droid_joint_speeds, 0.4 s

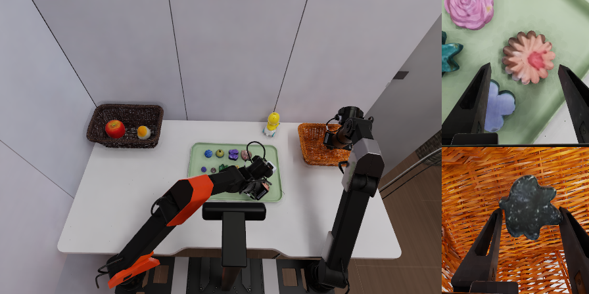R joints -13 133 -119 53 -1 4, 481 -441 60, 36 -11 -93, -29 -96 0, 47. L joints -59 133 -107 28 5 -2, 297 -127 38, 32 -44 -84, -81 -59 0, 60. Camera -111 29 900, 56 0 -83, 2 -100 2

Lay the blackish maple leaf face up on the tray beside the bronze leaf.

[0.23, -0.16, -0.08, 0.18, -0.06, 0.05, 0.99, 0.07, -0.37, 0.48, -0.13, 0.03, -0.03, 0.36]
